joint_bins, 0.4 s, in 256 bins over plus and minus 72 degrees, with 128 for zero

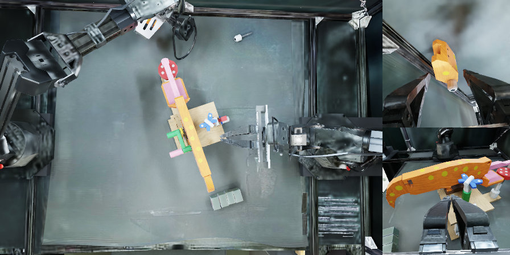R joints -11 -22 69 -22 -35 18, 21 -113 179, -4 97 -24, 100 3 -4, 0. L joints 39 47 -36 17 87 63, 379 105 51, 15 31 -94, -89 46 1, 58. Camera 10 10 846, 5 -6 -100, 1 -100 6

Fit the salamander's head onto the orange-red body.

128 128 128 128 128 128 0 128 128 127 128 129 128 0
